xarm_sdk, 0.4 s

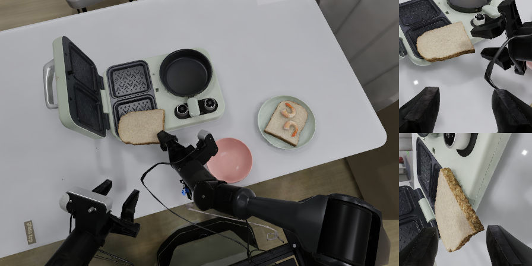R 348 28 99, 78 34 -52, -47 -21 -85, 44. L 235 145 194, 65 -42 -64, -55 -83 -2, 49. Camera 146 -15 763, 30 -7 -95, -25 -97 -1
right.set_servo_cartesian([348.0, 28.1, 99.1, -121.3, -0.1, -66.1])
right.set_gripper_position(447)
left.set_servo_cartesian([235.4, 145.3, 194.4, -178.4, -50.3, -34.8])
left.set_gripper_position(496)

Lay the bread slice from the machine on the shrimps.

right.set_servo_cartesian([345.0, 41.9, 111.9, -119.7, 1.0, -66.3])
right.set_gripper_position(445)
left.set_servo_cartesian([235.7, 145.1, 195.3, -178.4, -50.4, -34.8])
left.set_gripper_position(503)
